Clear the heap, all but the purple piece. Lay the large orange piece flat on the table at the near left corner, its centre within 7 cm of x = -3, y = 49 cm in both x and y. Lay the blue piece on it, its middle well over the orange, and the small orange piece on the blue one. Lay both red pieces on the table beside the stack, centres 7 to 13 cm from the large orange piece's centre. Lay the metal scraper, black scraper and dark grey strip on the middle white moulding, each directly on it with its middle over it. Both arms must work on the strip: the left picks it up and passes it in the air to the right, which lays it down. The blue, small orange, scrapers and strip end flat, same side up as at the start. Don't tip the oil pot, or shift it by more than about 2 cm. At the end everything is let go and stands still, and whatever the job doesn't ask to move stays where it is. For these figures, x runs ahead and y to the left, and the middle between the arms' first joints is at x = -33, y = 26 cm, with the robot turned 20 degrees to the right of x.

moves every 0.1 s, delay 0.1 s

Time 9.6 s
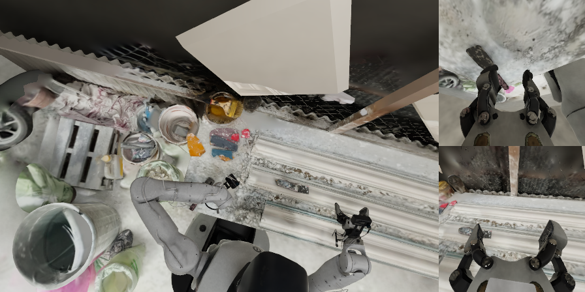C581 R644801234514528595599500485120e588826129 L490847239491599493564500423047e421765245

L446502490491479508500
L462501494494485506500
L476501497497490504500
L490500499499495502500
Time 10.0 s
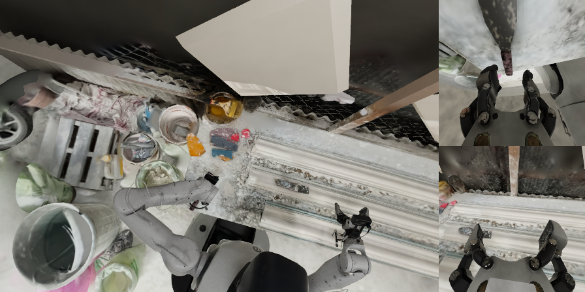C581 R644801234514528595599500485120e588826129 L471848235485596478581500442047e409760236

L496500501
hold
hold
L499506502500500500500
L498513503
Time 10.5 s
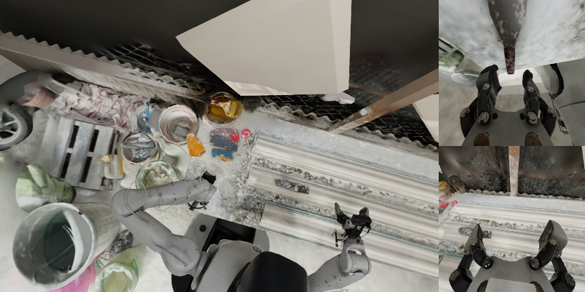C581 R644801234514528595599500485120e588826129 L469849235484596477583500444047e408759235

L498520501500501500500
L499525500
L499519499
L499511499
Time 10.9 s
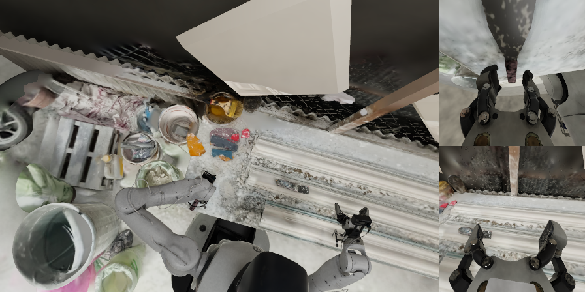C581 R644801234514528595599500485120e588826129 L469857236485596478582500443047e409762236

L500505500499501500485
L500502500499501500485
L500501500500500500460
L500501500500500500466
